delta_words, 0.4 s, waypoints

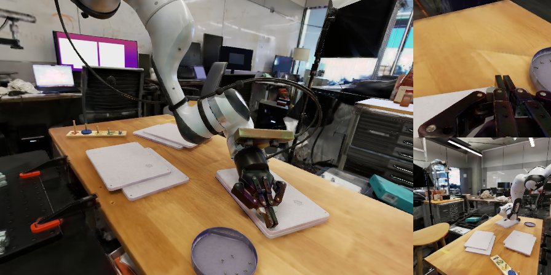R 155 297 354, 19 45 -87, -97 -1 -22, 2. Camera 333, 3 34 94, 100 -8 0

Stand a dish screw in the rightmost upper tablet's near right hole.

R left 1 down 3 tipnear 1 close 2
